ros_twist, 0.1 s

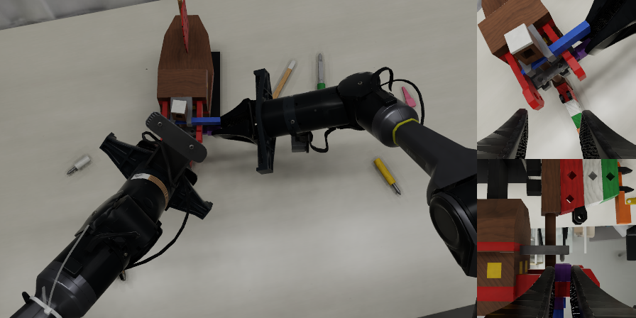R 397 1 135, 11 89 -43, -99 12 -1, 11. L 341 82 189, 61 -18 -77, -61 -73 -32, 39. Camera 76 18 904, 33 -4 -94, -13 -99 0

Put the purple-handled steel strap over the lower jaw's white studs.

right_twist: {linear: {x: 0.000, y: 0.000, z: -0.014}, angular: {x: -0.03, y: -0.01, z: 0.02}}
right_gripper: {position: 0.000}
left_twist: {linear: {x: 0.000, y: 0.000, z: 0.000}, angular: {x: 0.00, y: 0.00, z: 0.00}}
left_gripper: {position: 0.040}
